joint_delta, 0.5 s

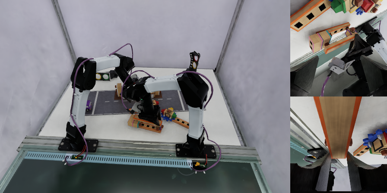R joints 62 100 72 -72 3 -13, 123 -109 78, -5 -18 -98, 97 -26 0, 31. L joints -29 119 100 -71 40 -29, 260 22 130, -32 -56 -77, 10 -82 56, 87. Camera -459 -83 819, 72 5 -69, 6 -100 -1

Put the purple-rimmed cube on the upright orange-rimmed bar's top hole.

R500502493509500500469 L500500500500500500501
